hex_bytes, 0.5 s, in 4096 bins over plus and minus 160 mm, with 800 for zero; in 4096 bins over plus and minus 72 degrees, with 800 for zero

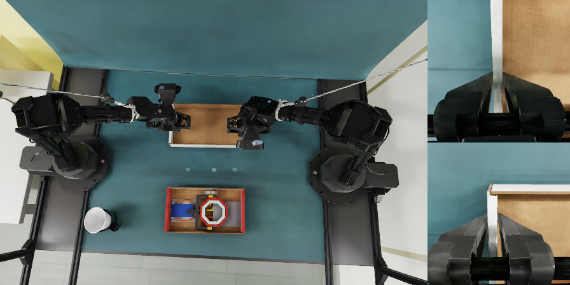R 125 1003 274, 0 98 -21, -100 1 2, 8. L -155 1001 309, -1 100 10, 100 1 -2, 8. Camera 1026, 0 97 24, 100 0 0

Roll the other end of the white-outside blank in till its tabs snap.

7F27EC7F88007FB8019A77FC7FC7DE8057F480F9A7
